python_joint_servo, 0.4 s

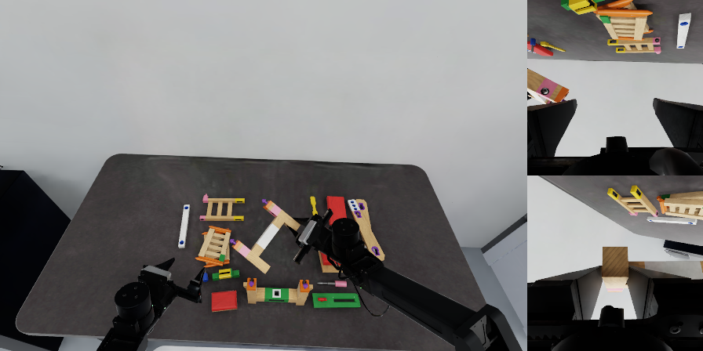R joints 30 85 47 19 -15 -24, 369 -38 187, 63 70 -33, -77 57 -28, 24. L joints -6 19 20 -22 13 -1, 236 244 173, 88 -31 -36, 30 95 -9, 88. Camera -55 41 886, 66 1 -75, 4 -100 2
right.servo_j([0.531, 1.477, 0.813, 0.336, -0.265, -0.412])
right.gripper.move(0.024)
left.servo_j([-0.099, 0.324, 0.348, -0.388, 0.219, -0.016])
left.gripper.move(0.088)

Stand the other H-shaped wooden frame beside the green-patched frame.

right.servo_j([0.479, 1.380, 0.853, 0.332, -0.560, -0.599])
right.gripper.move(0.000)
